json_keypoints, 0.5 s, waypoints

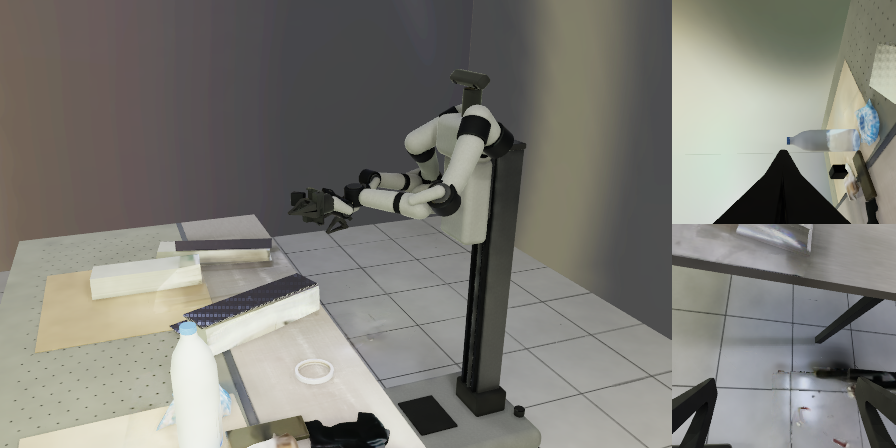R 429 -284 89, 73 -13 -67, 3 -98 22, 89. L 667 120 292, 93 36 -1, -1 0 -100, 0. Base. Camera 1137 1726 868, -33 -88 -34, -94 35 0
{"right": {"points": [341.4, -268.6, 170.4, 427.2, -231.0, 77.5, 430.0, -337.8, 101.4]}, "left": {"points": [554.9, 76.8, 293.3, 666.9, 119.6, 282.5, 667.1, 119.5, 302.5]}, "base": [0.0, 0.0, 0.000]}

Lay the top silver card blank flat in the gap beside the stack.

{"right": {"points": [341.4, -268.5, 170.3, 427.2, -230.9, 77.5, 430.0, -337.6, 101.4]}, "left": {"points": [555.0, 76.9, 293.5, 667.0, 119.7, 282.8, 667.2, 119.6, 302.8]}, "base": [13.7, -7.8, 0.000]}
